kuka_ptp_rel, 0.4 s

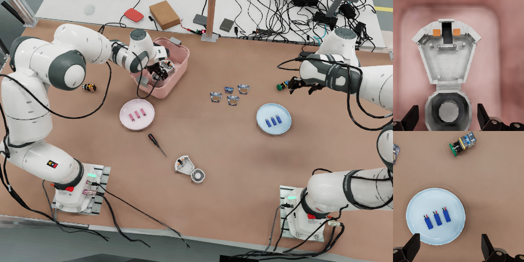R joints 4 -9 4 -138 0 130 3, 466 -459 219, 0 0 -100, 7 -100 0, 85. L joints -17 33 -6 -112 5 155 -3, 605 258 55, 16 -7 -98, -42 -91 0, 82. Camera -184 -28 1122, 41 3 -91, 10 -99 2

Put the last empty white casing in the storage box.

R: GRIP(85.0)
L: PTP_REL {A1 1.17, A2 -7.76, A3 -1.61, A4 -0.10, A5 -0.82, A6 -7.68, A7 0.08}
L: GRIP(82.1)
